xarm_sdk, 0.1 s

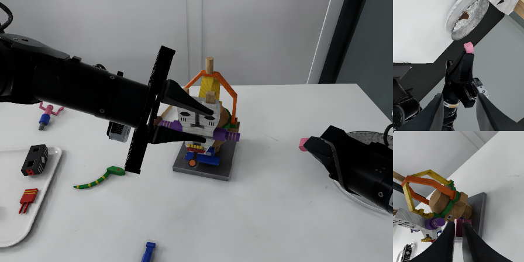R 302 -207 178, 88 37 -30, 1 -64 -77, 6. L 285 -23 239, 4 -91 -41, 69 -27 67, 31. Camera -2 -21 470, 76 1 -65, 0 -100 -1
right.set_servo_cartesian([301.6, -207.5, 178.1, -111.2, -34.6, -54.8])
right.set_gripper_position(50)
left.set_servo_cartesian([284.7, -22.8, 239.2, 121.4, 38.1, 23.1])
left.set_gripper_position(265)

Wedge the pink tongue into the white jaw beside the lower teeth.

right.set_servo_cartesian([287.0, -176.0, 202.1, -103.7, -36.4, -52.2])
right.set_gripper_position(0)
left.set_servo_cartesian([286.9, -36.4, 247.2, 120.6, 46.2, 25.4])
left.set_gripper_position(260)
